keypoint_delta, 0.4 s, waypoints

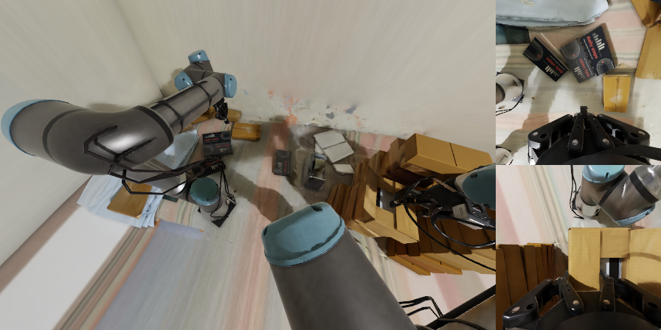R 542 484 164, -6 100 6, -86 -8 50, 63. L -121 483 666, 26 97 -2, 22 -4 97, 1. Camera 760, 0 80 60, 100 0 0

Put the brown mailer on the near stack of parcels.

R500502500465496520533503480 L500500500499500496501500504
